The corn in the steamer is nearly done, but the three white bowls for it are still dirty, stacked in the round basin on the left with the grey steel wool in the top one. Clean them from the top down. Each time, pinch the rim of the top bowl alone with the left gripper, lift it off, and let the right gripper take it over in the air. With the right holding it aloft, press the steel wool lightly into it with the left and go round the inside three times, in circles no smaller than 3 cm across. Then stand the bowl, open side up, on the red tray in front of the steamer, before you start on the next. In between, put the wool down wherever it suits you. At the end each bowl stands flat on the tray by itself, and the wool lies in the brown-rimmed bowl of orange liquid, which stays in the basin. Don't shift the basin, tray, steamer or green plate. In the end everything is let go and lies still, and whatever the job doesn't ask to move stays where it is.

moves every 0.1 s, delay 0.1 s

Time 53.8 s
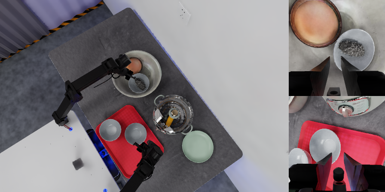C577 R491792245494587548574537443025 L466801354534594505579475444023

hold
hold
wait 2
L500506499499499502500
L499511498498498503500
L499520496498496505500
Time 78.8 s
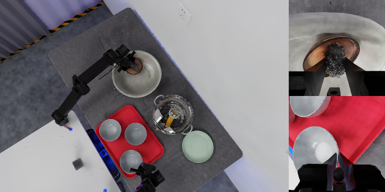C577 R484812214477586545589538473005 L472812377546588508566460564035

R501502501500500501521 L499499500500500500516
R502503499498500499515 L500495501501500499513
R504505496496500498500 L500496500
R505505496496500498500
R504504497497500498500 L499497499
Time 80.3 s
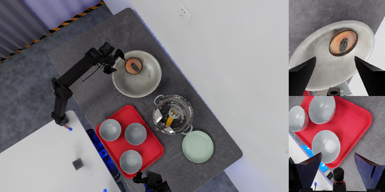C577 R490785207479586546589537472077 L451790368546588509565459564084

R497480495 L467479479
R497492497 L477487484
R498498498 L484492488
L492497493
L497499496
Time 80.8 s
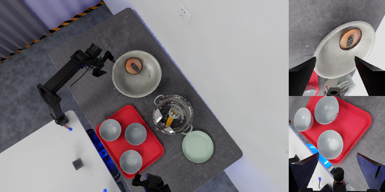C577 R490778206478586546589537473084 L438781361547588509565459563085

L500500497
L500500497
L500500497
L500500497
L500500498
hold
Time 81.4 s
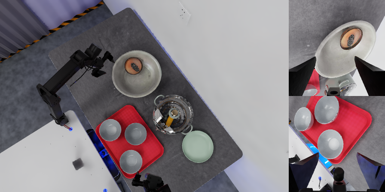C577 R490778206477586545589538473084 L438781361547588508566459563085

hold
hold
hold
hold
hold
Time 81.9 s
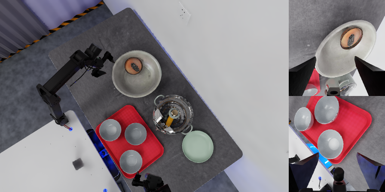C577 R490778206477586545589538473084 L438781361547588508566459563085

hold
hold
hold
hold
hold
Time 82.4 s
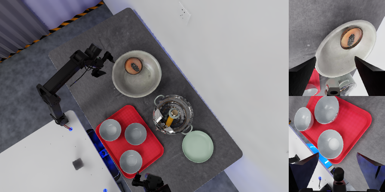C577 R490778206477586545589538473084 L438781361547588508566459563085

hold
hold
hold
hold
hold
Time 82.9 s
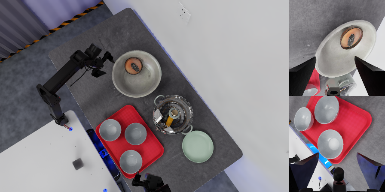C577 R490778206477586545589538473084 L438781361547588508566459563085

done
